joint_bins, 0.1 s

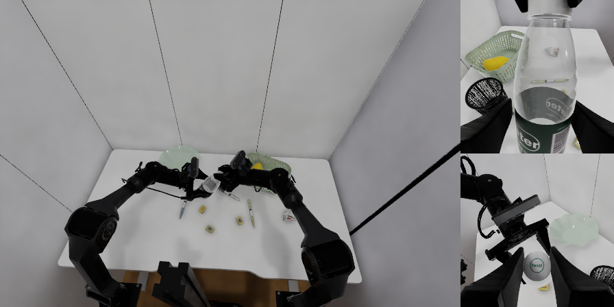R joints 18 95 -73 79 50 -85, 363 -18 297, 30 89 -33, 90 -38 -21, 29. L joints -15 103 -74 -67 57 105, 362 31 202, 12 -84 -53, -99 -12 -3, 64. Camera -83 -67 965, 63 2 -78, 5 -100 2

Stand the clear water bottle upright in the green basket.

128 128 128 128 128 127 52 128 128 128 129 127 127 210
